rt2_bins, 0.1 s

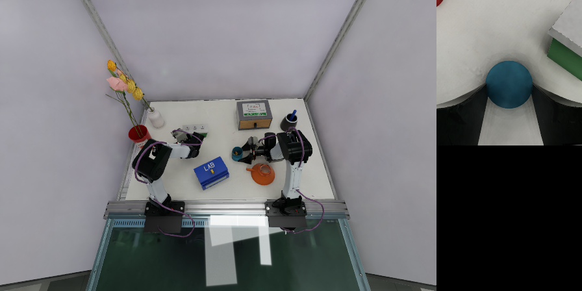R 301 -92 18, -1 100 -10, -100 -1 4, 63. L 354 245 19, 61 55 -57, 67 -74 0, 67. Camera -170 0 962, 50 3 -87, 0 -100 -3

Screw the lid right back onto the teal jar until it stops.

0 128 128 128 128 128 128 104 124 131 135 130 131 123 90
